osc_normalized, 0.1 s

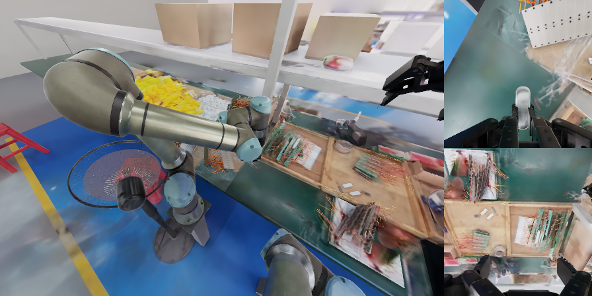R 324 -189 559, 49 0 -87, 0 100 0, 87. L 353 110 158, 6 -9 -99, 84 54 1, 14. Camera -121 0 716, 57 38 -73, 55 -83 0

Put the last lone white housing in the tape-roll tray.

[0.000, 0.000, 0.000, 0.000, 0.000, 0.000, -0.99, 0.079, -0.161, -0.030, -0.005, -0.001, 0.022, 0.70]
